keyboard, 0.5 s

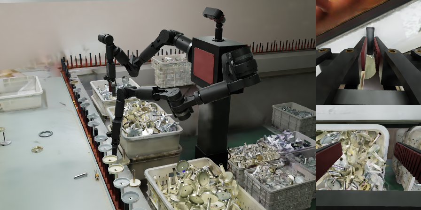R -296 711 2148, 2 100 2, -34 -1 94, 86. L -237 902 1670, -14 99 1, 7 0 100, 11. Camera 935, 0 34 94, 100 0 0

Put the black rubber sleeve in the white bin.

L> d1 r10 w2 e1 x6
